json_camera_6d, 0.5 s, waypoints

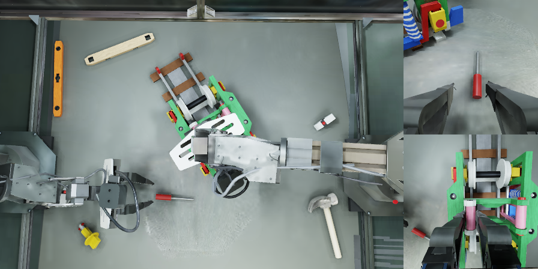R -7 -4 722, -14 -10 99, 86 -50 7, 14. L -129 141 773, 82 11 56, -3 99 -16, 34. Camera 845, 1 -13 -99
{"right": {"position": [-0.007, -0.004, 0.722], "rotation": [-0.491, -0.858, -0.151, 0.861, -0.504, 0.069], "gripper": 0.014}, "left": {"position": [-0.129, 0.141, 0.773], "rotation": [0.572, -0.118, -0.812, -0.025, 0.987, -0.162], "gripper": 0.034}}

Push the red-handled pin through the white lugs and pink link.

{"right": {"position": [-0.007, -0.004, 0.722], "rotation": [-0.491, -0.858, -0.151, 0.861, -0.504, 0.069], "gripper": 0.000}, "left": {"position": [-0.112, 0.160, 0.816], "rotation": [0.558, -0.069, -0.827, -0.061, 0.990, -0.125], "gripper": 0.034}}
